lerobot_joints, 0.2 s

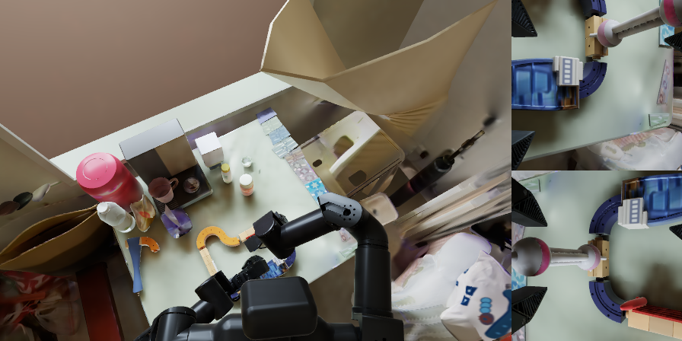R joints -97 -9 125 -112 -24 72 47, 386 -87 179, 19 -32 -93, 86 52 0, 69. L joints 12 33 -42 -128 -2 51 -16, 240 -12 86, 31 -56 -77, -87 -49 0, 99. Camera 64 28 1450, 42 1 -91, 0 -100 -1
{"right_j1.pos": -96.8, "right_j2.pos": -8.9, "right_j3.pos": 124.8, "right_j4.pos": -111.9, "right_j5.pos": -24.5, "right_j6.pos": 72.2, "right_j7.pos": 46.6, "right_grip.pos": 67, "left_j1.pos": 12.2, "left_j2.pos": 32.6, "left_j3.pos": -41.9, "left_j4.pos": -128.0, "left_j5.pos": -1.9, "left_j6.pos": 50.9, "left_j7.pos": -15.8, "left_grip.pos": 96}

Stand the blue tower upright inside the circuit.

{"right_j1.pos": -96.7, "right_j2.pos": -8.9, "right_j3.pos": 124.7, "right_j4.pos": -112.0, "right_j5.pos": -24.4, "right_j6.pos": 72.3, "right_j7.pos": 46.6, "right_grip.pos": 69, "left_j1.pos": 12.2, "left_j2.pos": 32.6, "left_j3.pos": -41.9, "left_j4.pos": -128.0, "left_j5.pos": -1.9, "left_j6.pos": 50.9, "left_j7.pos": -15.8, "left_grip.pos": 95}
